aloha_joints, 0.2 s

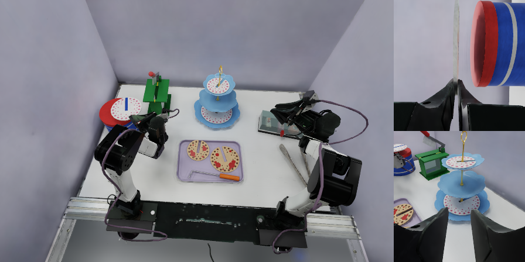R joints -18 89 44 65 -70 20, 387 -263 274, 60 79 12, 79 -61 0, 31. L joints -18 102 33 66 -61 86, 377 356 171, 73 68 -2, 0 -3 -100, 4. Camera -194 35 921, 56 3 -83, 6 -100 1
[-0.316, 1.777, 0.570, 1.146, -1.057, 1.501, 0.04, -0.321, 1.549, 0.760, 1.141, -1.220, 0.341, 0.34]

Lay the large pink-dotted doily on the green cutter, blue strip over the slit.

[-0.381, 1.834, 0.631, 1.161, -1.076, 1.539, 0.01, -0.321, 1.549, 0.760, 1.141, -1.220, 0.341, 0.34]
